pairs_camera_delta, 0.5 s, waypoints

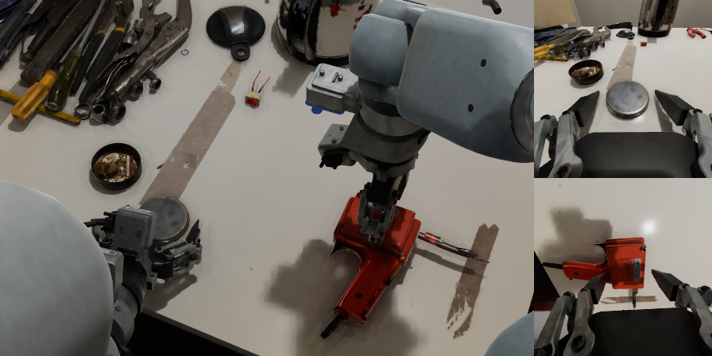R 147 53 1052, 8 59 81, 40 -76 51, 79. L -134 48 1106, 20 -48 85, 97 19 -12, 93. Camera 952, 0 -56 -83

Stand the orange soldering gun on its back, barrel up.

R: position x=+2 y=+0 z=-2 rotation rx=+7.2 ry=-14.1 rz=+8.9 grip=-1 | L: position x=-14 y=-19 z=-31 rotation rx=-0.1 ry=+0.2 rz=+0.1 grip=+1
